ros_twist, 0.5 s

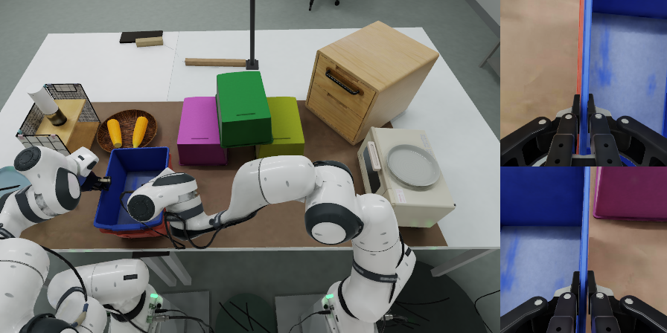R 355 277 171, 65 12 -75, 9 -99 -7, 10. L 335 488 177, 30 -7 -95, 9 -99 10, 10. Camera -192 -17 1078, 56 -1 -83, -2 -100 0

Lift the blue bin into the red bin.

right_twist: {linear: {x: 0.002, y: 0.001, z: -0.019}, angular: {x: 0.00, y: 0.00, z: 0.00}}
right_gripper: {position: 0.000}
left_twist: {linear: {x: 0.003, y: 0.000, z: -0.019}, angular: {x: 0.00, y: 0.00, z: 0.00}}
left_gripper: {position: 0.000}
